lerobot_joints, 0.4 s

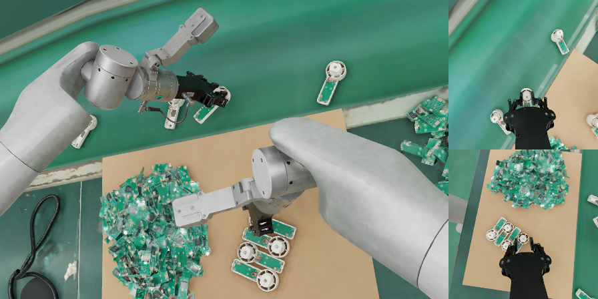R joints 69 34 -100 -90 26 19 51, 332 -2 80, -19 45 -87, 92 39 0, 33. L joints -66 22 84 -55 -62 48 -14, 583 102 78, 31 -29 -91, -67 -75 1, 22. Camera 296 -193 707, 23 37 -90, 12 -93 -36
{"right_j1.pos": 69.0, "right_j2.pos": 33.8, "right_j3.pos": -99.9, "right_j4.pos": -90.3, "right_j5.pos": 25.6, "right_j6.pos": 19.2, "right_j7.pos": 50.6, "right_grip.pos": 47, "left_j1.pos": -66.0, "left_j2.pos": 22.2, "left_j3.pos": 84.4, "left_j4.pos": -54.8, "left_j5.pos": -61.6, "left_j6.pos": 47.9, "left_j7.pos": -13.8, "left_grip.pos": 31}

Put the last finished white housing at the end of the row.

{"right_j1.pos": 67.1, "right_j2.pos": 41.8, "right_j3.pos": -95.8, "right_j4.pos": -92.4, "right_j5.pos": 31.7, "right_j6.pos": 26.7, "right_j7.pos": 43.3, "right_grip.pos": 48, "left_j1.pos": -68.1, "left_j2.pos": 34.3, "left_j3.pos": 89.8, "left_j4.pos": -69.0, "left_j5.pos": -56.0, "left_j6.pos": 43.8, "left_j7.pos": -22.8, "left_grip.pos": 0}
